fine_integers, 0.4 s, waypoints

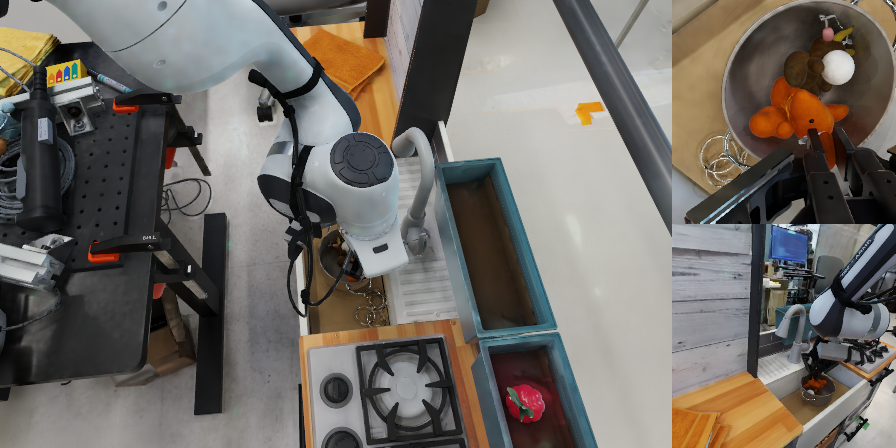R 663 -71 -31, 9 7 -99, 50 86 11, 15. Camera 589 -370 701, 2 45 -89, 100 -6 -1
66312,-7142,-3103,8081,29658,1411,1480

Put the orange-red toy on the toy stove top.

65320,-7374,1246,8058,29653,1422,30
